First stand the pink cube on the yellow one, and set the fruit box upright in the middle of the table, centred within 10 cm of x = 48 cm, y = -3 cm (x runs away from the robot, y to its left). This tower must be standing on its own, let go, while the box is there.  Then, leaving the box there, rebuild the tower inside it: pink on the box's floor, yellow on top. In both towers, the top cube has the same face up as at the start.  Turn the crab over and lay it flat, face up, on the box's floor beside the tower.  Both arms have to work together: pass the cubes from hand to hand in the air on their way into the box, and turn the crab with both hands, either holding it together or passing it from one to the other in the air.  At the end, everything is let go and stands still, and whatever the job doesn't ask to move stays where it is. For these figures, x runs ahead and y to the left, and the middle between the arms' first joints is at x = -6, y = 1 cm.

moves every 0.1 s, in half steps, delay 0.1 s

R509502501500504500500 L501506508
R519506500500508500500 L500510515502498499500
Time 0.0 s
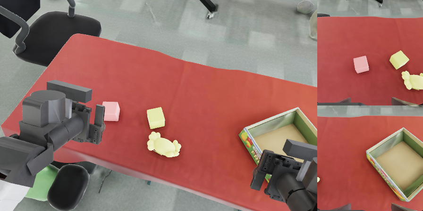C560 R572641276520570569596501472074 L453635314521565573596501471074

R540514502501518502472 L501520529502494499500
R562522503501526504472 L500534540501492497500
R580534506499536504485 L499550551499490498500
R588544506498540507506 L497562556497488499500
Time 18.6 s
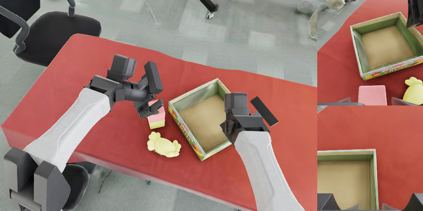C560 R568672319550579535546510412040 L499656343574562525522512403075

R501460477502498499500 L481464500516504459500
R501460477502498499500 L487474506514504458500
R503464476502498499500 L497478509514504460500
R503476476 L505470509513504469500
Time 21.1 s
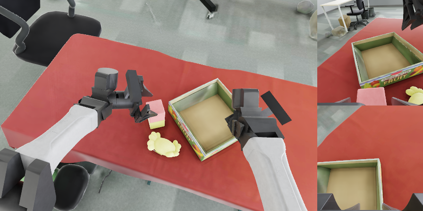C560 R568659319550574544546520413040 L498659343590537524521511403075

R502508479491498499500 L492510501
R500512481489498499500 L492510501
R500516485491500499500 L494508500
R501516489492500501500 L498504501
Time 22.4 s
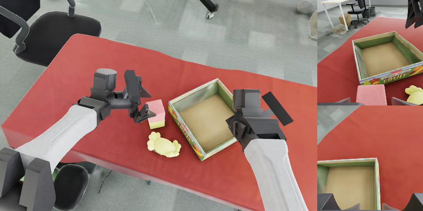C560 R568658317550575543546518413040 L497660343590537524523508403075

R501510497
R501510497
R499508498
R499508498
R500508500
R502508499
R502508499
R500508500
R500508500
R500508500
R500508500
R500508500 L500506500
R502508499 L498514501498500501500
R502508499 L498534501492500502500
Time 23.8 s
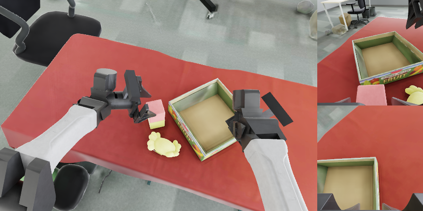C560 R568658316550576542546518413040 L497660343590537524523508403075

R500508500 L496554501489500504500
R500506500 L496564501487500504500
R500506500 L494566500487500504500
R500506500 L494548500490500503500
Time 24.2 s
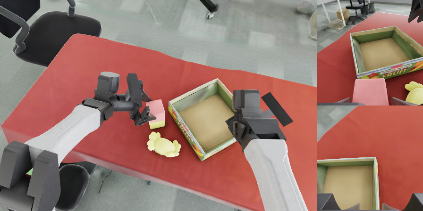C560 R568659316550576542546517413040 L497668343589541522523502403075

R500506500 L494534500492498502500
R500506500 L494516502
R502506499 L494506502
R502506499 L494504502500500500460
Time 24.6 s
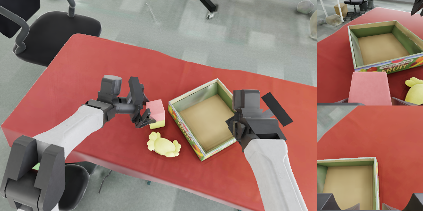C560 R568659316550576542546517413040 L497673343588542520523499403075

R500506500 L494504502500500500460
R500506500 L494504502500500500460
R501506502 L494502502500500500460
R501506502 L494502502500500500460
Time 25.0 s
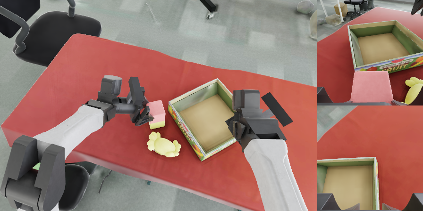C560 R568659316550576542546517413040 L497674343588543520523498403050

R501506502 L494500502500500500460
R498504501499496498500 L494490502502500499490
R496502499499490498500 L494478502506498498490
R487498500501480496500 L498458494510502497490
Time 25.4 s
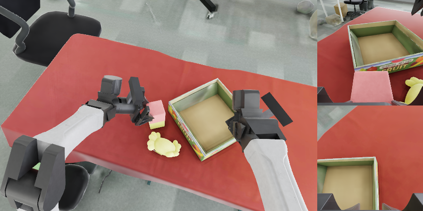C560 R568659316550576541547516413040 L497674343588543520523498403050

R482486504507472496500 L504438486513506496490
R473466509513460494500 L518422463516516497490
R467448515518452492500 L530410442516526497490
R471444522521460493500 L525422448513524496490
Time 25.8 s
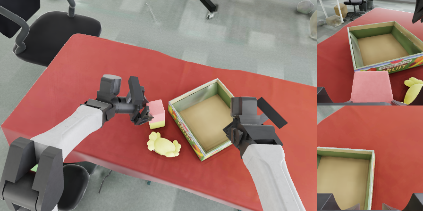C560 R566663312546578543558510419040 L497671341588543520521501402050

R470448524522460495500 L538438433507530496490
R469458522519460494500 L541454426503534497490
R470466518515462495500 L542460421501536497490
R468464517515460493534 L548456413501540497490
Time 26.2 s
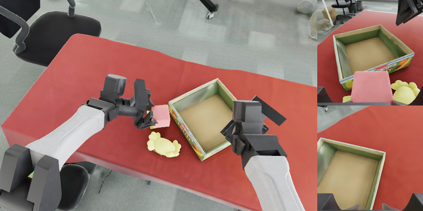C560 R563660312539574554572512432040 L502667333590543508508502400049

R466458517517458495534 L549454411501540497490
R469458514517460495522 L543454417501538497490
R464454513517454493500 L542460415499538498490
R460452513518448492500 L540464414497538497490
